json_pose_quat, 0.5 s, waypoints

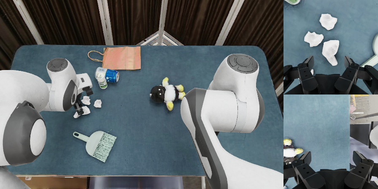R 322 -261 304, -4 0 -100, -100 2 4, 85. L 467 256 75, 0 1 -100, -89 -46 0, 65. Camera 12 -42 1079, 46 1 -89, 4 -100 1
{"right": {"position": [0.322, -0.261, 0.304], "rotation": [0.015, 0.701, -0.713, -0.015], "gripper": 0.085}, "left": {"position": [0.467, 0.256, 0.075], "rotation": [0.003, -0.853, 0.521, 0.002], "gripper": 0.065}}

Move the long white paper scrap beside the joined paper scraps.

{"left": {"position": [0.469, 0.262, 0.019], "rotation": [0.000, -0.839, 0.544, 0.003], "gripper": 0.061}}
